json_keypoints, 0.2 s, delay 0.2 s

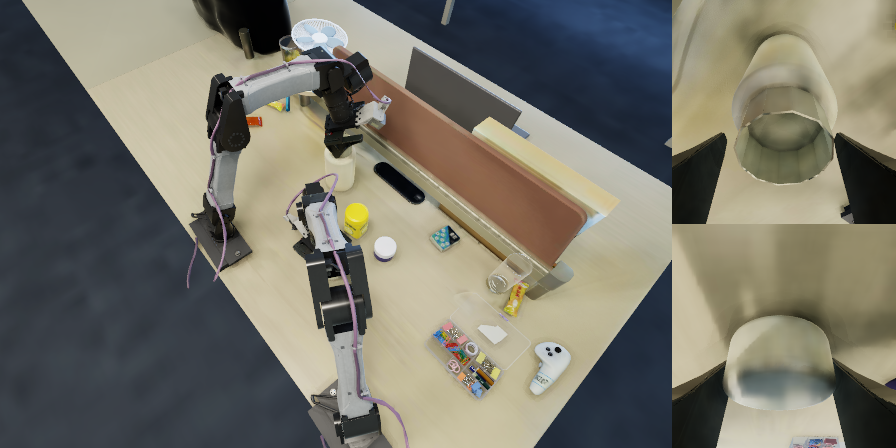R 192 32 23, 0 -2 -100, 99 11 -1, 75. L 399 263 175, 22 -20 -95, -69 -72 -1, 87. Camera -23 -273 877, 30 41 -86, 79 -61 -1
{"right": {"points": [192.0, 35.3, 143.1, 144.7, 27.0, 23.4, 238.7, 37.7, 22.9]}, "left": {"points": [372.4, 287.8, 289.4, 362.2, 224.9, 174.7, 436.0, 301.8, 175.4]}}

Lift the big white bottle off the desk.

{"right": {"points": [191.9, 35.5, 140.7, 137.7, 25.7, 21.4, 244.0, 37.7, 20.2]}, "left": {"points": [374.3, 286.7, 285.8, 382.5, 244.3, 171.1, 416.4, 279.8, 171.0]}}
